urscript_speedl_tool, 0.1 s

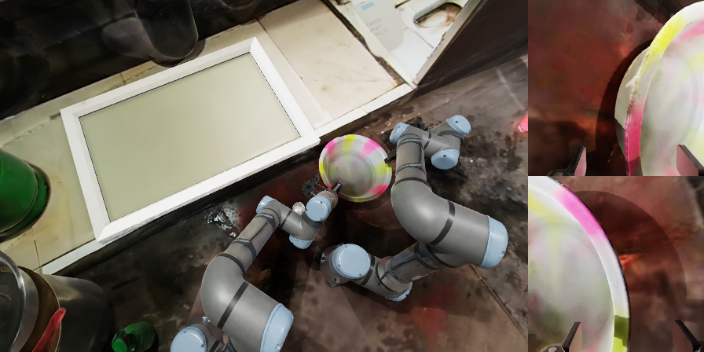R 559 1146 490, -36 93 -4, 93 36 10, 80. L 288 1148 349, 38 82 43, 54 -57 61, 78. Camera 1263, 0 94 35, 100 0 0

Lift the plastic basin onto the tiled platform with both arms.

speedl(in_tool([-0.002, 0.007, 0.020, 0.00, 0.00, 0.00]), a=5) # right
rq_move(24) # right
speedl(in_tool([-0.009, 0.004, 0.029, 0.00, 0.00, 0.00]), a=5) # left
rq_move(26) # left
